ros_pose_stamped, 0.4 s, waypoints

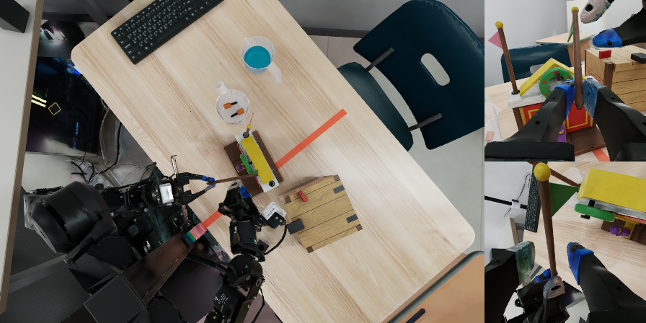R 244 24 230, 49 73 -47, 16 -61 -78, 28. L 198 70 189, 88 -46 16, -45 -89 -6, 7. Camera 251 21 1074, 4 5 -100, 78 -62 0
right_pose: {position: {x: 0.2438, y: 0.0241, z: 0.2296}, orientation: {x: -0.858, y: 0.042, z: -0.263, w: 0.440}}
right_gripper: {position: 0.0280}
left_pose: {position: {x: 0.1982, y: 0.0704, z: 0.1886}, orientation: {x: 0.623, y: -0.173, z: 0.746, w: 0.158}}
left_gripper: {position: 0.0072}

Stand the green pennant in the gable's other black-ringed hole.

right_pose: {position: {x: 0.2513, y: 0.0356, z: 0.2244}, orientation: {x: -0.858, y: 0.040, z: -0.265, w: 0.439}}
left_pose: {position: {x: 0.1982, y: 0.0705, z: 0.1885}, orientation: {x: 0.624, y: -0.173, z: 0.746, w: 0.158}}
left_gripper: {position: 0.0000}
